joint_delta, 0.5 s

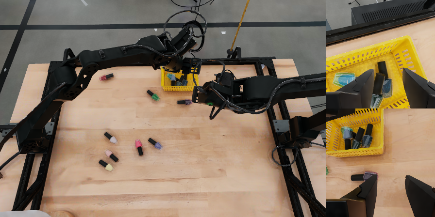R joints -9 86 55 -39 33 79, 146 -164 117, 59 19 -78, -1 -97 -24, 28. L joints 26 141 126 -42 -11 -43, 283 -76 92, 40 -41 -82, -37 -89 27, 28. Camera -197 13 742, 42 -1 -91, -2 -100 0

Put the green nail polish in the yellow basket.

R500500500500500500501 L510474537201539074509
